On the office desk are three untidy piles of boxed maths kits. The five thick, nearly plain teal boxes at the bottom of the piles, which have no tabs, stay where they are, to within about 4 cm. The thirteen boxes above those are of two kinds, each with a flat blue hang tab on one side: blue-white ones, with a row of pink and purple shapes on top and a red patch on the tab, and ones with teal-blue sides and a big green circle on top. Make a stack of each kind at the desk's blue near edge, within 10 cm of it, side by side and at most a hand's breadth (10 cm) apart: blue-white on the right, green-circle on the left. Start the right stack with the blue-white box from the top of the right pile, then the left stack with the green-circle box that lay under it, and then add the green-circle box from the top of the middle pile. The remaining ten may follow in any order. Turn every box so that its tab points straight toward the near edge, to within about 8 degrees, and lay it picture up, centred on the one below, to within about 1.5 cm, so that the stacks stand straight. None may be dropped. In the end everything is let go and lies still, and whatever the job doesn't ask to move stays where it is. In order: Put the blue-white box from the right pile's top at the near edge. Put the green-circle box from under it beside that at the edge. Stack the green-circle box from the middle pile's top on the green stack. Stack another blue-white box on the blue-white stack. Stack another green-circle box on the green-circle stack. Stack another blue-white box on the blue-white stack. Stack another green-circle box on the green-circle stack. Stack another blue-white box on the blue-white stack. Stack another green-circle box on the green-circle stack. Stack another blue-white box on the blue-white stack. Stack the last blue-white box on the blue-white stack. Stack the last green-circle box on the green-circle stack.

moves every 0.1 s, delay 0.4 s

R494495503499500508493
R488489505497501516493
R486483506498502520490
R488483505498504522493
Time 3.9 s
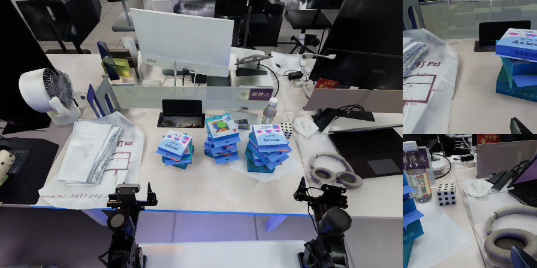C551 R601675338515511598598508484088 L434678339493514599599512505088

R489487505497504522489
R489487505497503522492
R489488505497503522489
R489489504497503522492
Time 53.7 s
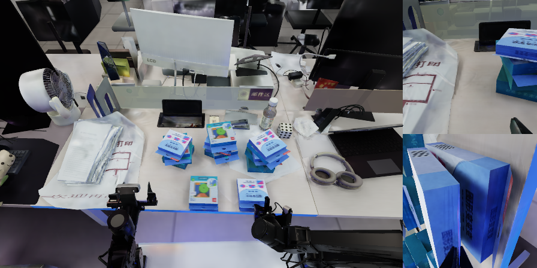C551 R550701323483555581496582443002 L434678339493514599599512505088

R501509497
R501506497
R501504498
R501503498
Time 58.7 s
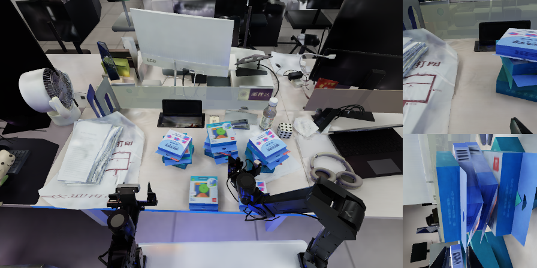C551 R526682366475515596501599485014 L434678339493514599599512505088

R499497501
hold
hold
hold
hold
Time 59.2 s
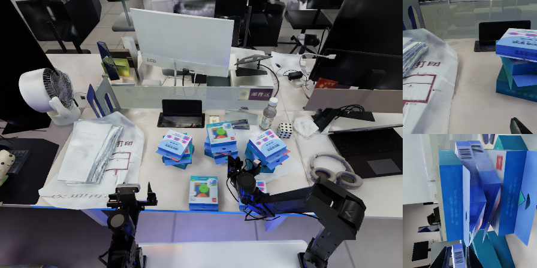C551 R526681366475514596501599486014 L434678339493514599599512505088

R499503508
R497506516
R497507517
R496506515500499499500
R497505513
R497505511
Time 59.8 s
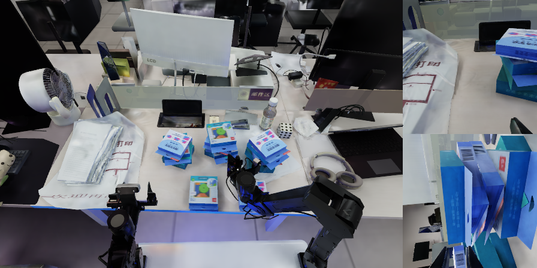C551 R526681368475513596501599486014 L434678339493514599599512505088

R498504509
R498502508
R498500507
R498500506
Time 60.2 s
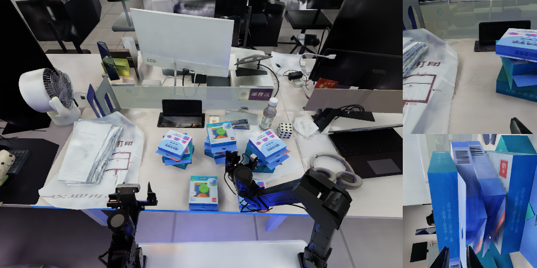C551 R524684374474514596501599486014 L434678339493514599599512505088

R498496508
R498491511
R498497510
R499504507
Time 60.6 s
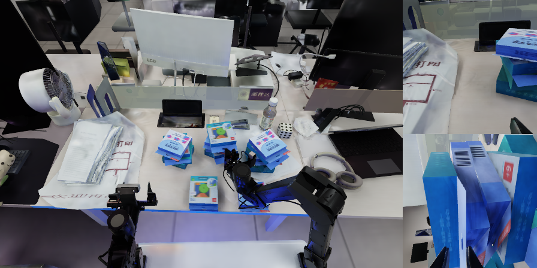C551 R523684377474513596501599487014 L434678339493514599599512505088

R499506504500500500486
R500502502500500500486
R500498500
R500497500
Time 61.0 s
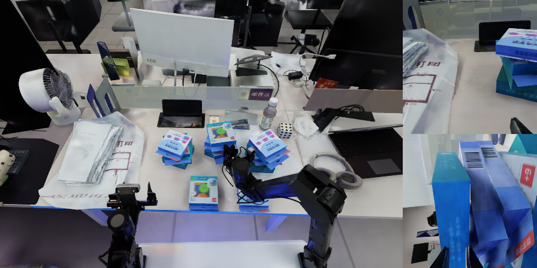C551 R522682381474513596501599487014 L434678339493514599599512505088

R500487497
R501477494499500501500
R501459497497500501499
R500449500494501500499
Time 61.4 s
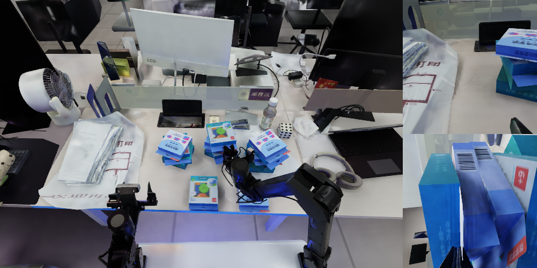C551 R522684382474514596502599486002 L434678339493514599599512505088

R500446493492505500499
R502450485491508499499
R503472488493507499499
R506491496497504500499
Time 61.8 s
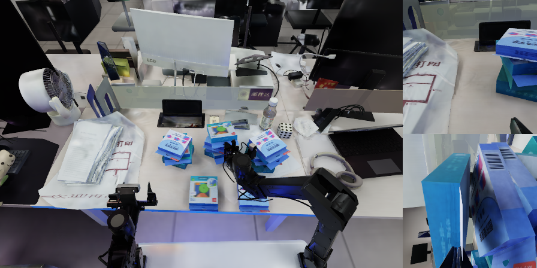C551 R523676381474515595502599485002 L434678339493514599599512505088

R505502500499503500499
R503499500
R502497500
R503497500
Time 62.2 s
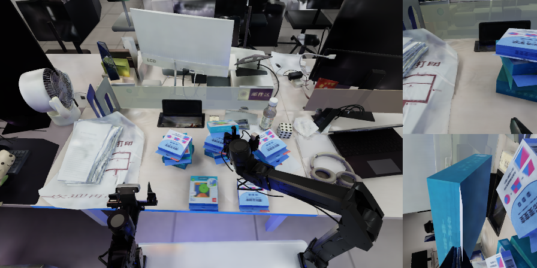C551 R522657378479523595501597476002 L434678339493514599599512505088

R502497500
R501497500
R500498500
hold
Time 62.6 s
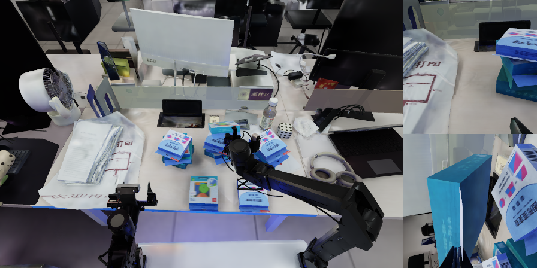C551 R523658378480525595502597475002 L434678339493514599599512505088

hold
hold
hold
R494502487
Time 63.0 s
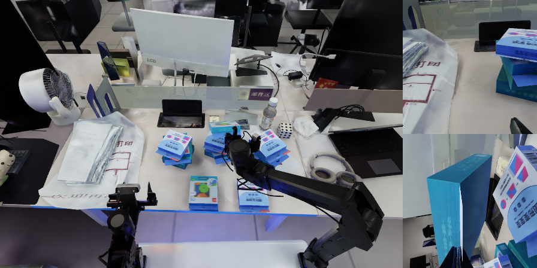C551 R523657378482524595501597476002 L434678339493514599599512505088

R487504475499501500499
R482505468498502500499
R484507467498503500499
R487509469498504499499
R488509469498504499499
R487510469498505499499
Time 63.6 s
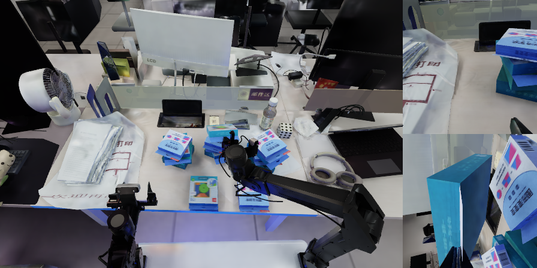C551 R519658371481524595500597476002 L434678339493514599599512505088

R487511469498505499499
R487513470498505499499
R488514470498505498499
R488515471498505498499
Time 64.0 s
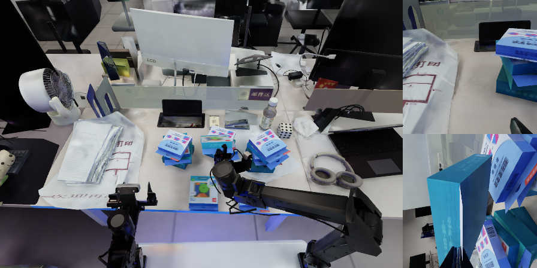C551 R513659360483525595499597475002 L434678339493514599599512505088

R489518471499505498499
R490520472499505498499
R491521472499504498499
R496525476495504498499
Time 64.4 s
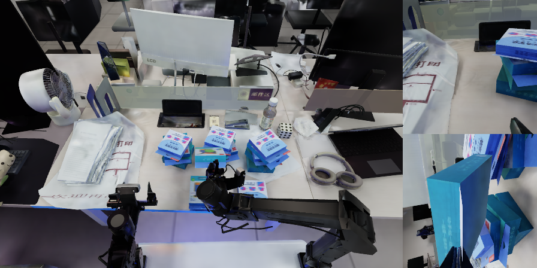C551 R506664346487527595498596472002 L434678339493514599599512505088

R499529478492504497499
R501530481491503497499
R503533483488501497499
R503533486485500498499
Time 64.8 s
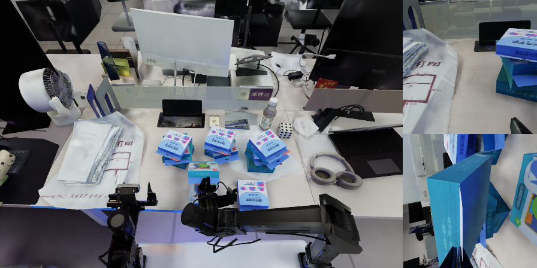C551 R500671334489530595496595469002 L434678339493514599599512505088

R503528490487500498499
R503524492489500497499
R504522494490500497499
R504521494490500497499
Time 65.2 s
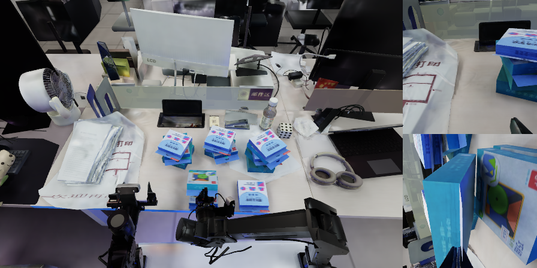C551 R499680327491539591496592460002 L434678339493514599599512505088

R504518495492500497499
R505514497495500496499
R505512498497500496499
R506513498498500496499
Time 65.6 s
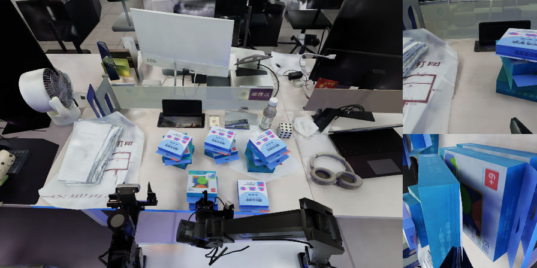C551 R498689324490553584495584446002 L434678339493514599599512505088

R506514498498500496499
R506514499498501496499
R505514499498501496499
R506511498499500496499
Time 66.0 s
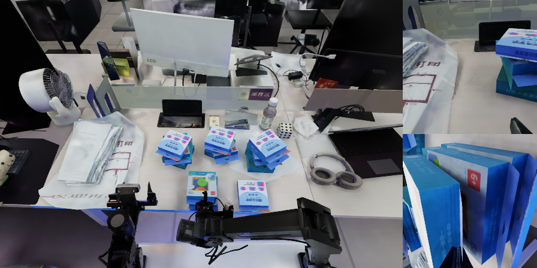C551 R498692323490557581495581442002 L434678339493514599599512505088

R506508499499500496499
R506506499499500496499
R505505499499500496499
R505505499499500496499
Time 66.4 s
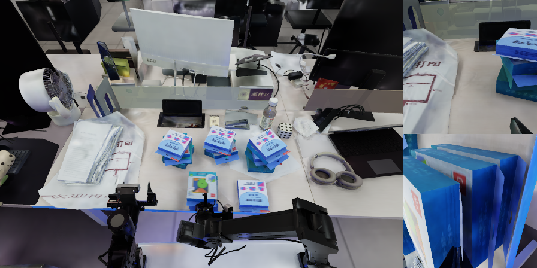C551 R498695323490558581494581441002 L434678339493514599599512505088

R506505499499500496499
R505503499499500497499
R503502500
R502502500
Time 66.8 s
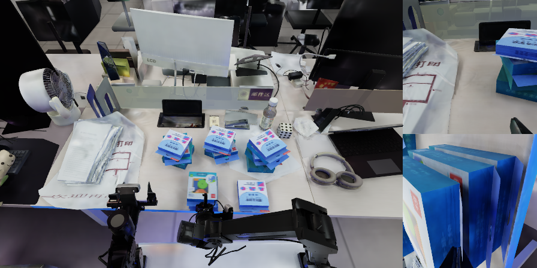C551 R498696323490558581494581441002 L434678339493514599599512505088

hold
hold
hold
R501500500500500499514
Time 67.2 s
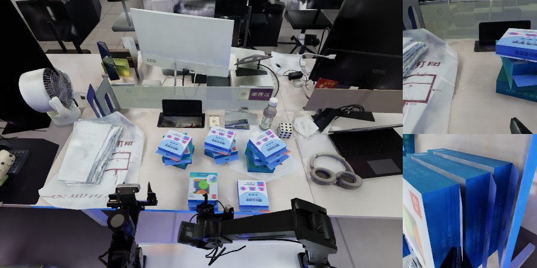C551 R499696323492559580497580441002 L434678339493514599599512505088

R500500500500500500508
R500499499500500500505
R500498498
R500491488500500500505
R500484479500500500505
R503470491500501501500
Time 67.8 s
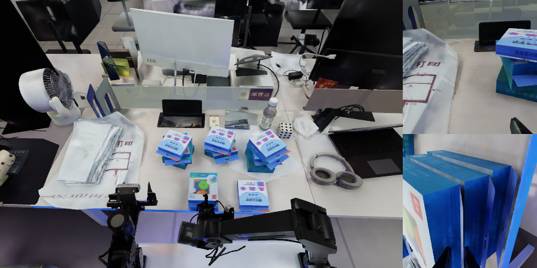C551 R500697323492559580497580440010 L434678339493514599599512505088

R507459510500503502500
R509468528499505502500
R509485534498505501500
R509495536497505500500
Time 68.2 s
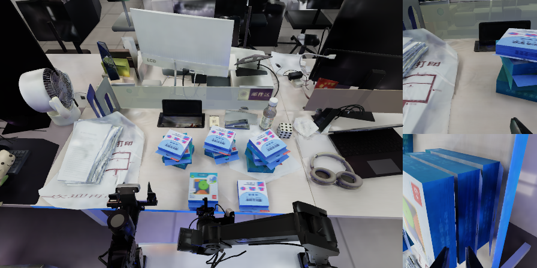C551 R500694318492560579498580439014 L434678339493514599599512505088

R503495522498502501500
R502495523498502502500
R503496528496504503500
R505494537496506504500
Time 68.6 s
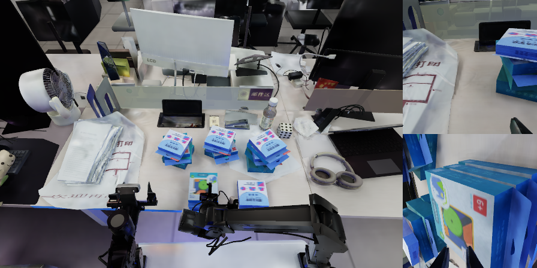C551 R503684328497561579492579439014 L434678339493514599599512505088

R502497523498503502500
R502498523498503502500
R502498529497503502500
R506496538497505503500
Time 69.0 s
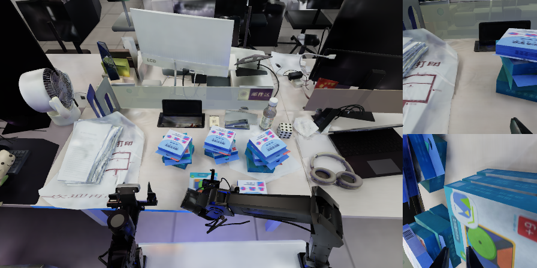C551 R506683339501564577485576437014 L434678339493514599599512505088

R503497524498503502500
R502497522498502502500
R501498524
R505497528498502501500
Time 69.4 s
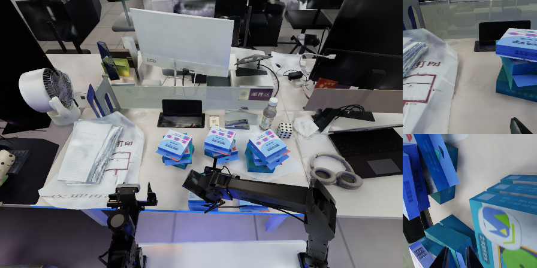C551 R508682350505566575479574436014 L434678339493514599599512505088

R502497523
R500497517499500501500
R500498513
R500498511
